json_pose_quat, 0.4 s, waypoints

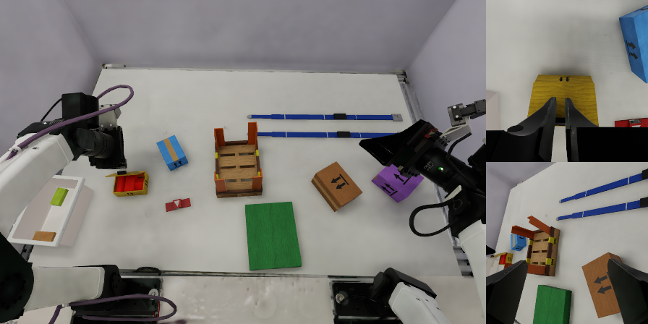R 300 -287 216, 83 47 -29, 18 -74 -65, 91. L 314 341 91, 41 7 -91, 13 -99 -1, 8. Camera 9 3 706, 45 1 -89, 2 -100 -1
{"right": {"position": [0.300, -0.287, 0.216], "rotation": [0.350, -0.799, 0.097, -0.480], "gripper": 0.091}, "left": {"position": [0.314, 0.341, 0.091], "rotation": [0.021, -0.975, -0.061, -0.211], "gripper": 0.008}}

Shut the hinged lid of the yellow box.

{"right": {"position": [0.300, -0.287, 0.215], "rotation": [0.350, -0.799, 0.096, -0.479], "gripper": 0.092}, "left": {"position": [0.312, 0.340, 0.090], "rotation": [0.018, -0.976, -0.063, -0.206], "gripper": 0.007}}
